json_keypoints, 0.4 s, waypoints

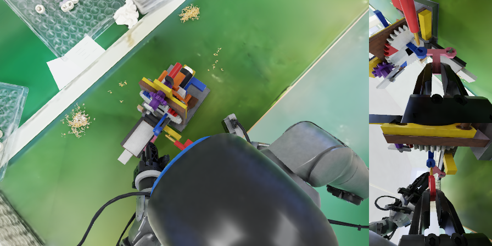R 124 -47 98, 77 63 4, 4 1 -100, 8. L 196 26 109, 65 -45 -62, -11 75 -65, 13. Camera 91 14 765, 14 -13 -98, -69 -72 0
{"right": {"points": [31.8, -123.4, 93.5, 123.9, -47.5, 111.6, 125.0, -47.3, 83.9]}, "left": {"points": [118.9, 79.6, 183.0, 194.6, 38.6, 97.7, 198.1, 13.6, 119.4]}}

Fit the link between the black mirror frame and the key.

{"right": {"points": [39.0, -120.4, 93.5, 131.0, -44.1, 108.3, 131.9, -44.0, 88.3]}, "left": {"points": [119.3, 81.0, 182.4, 195.0, 33.7, 101.6, 197.1, 18.7, 114.7]}}
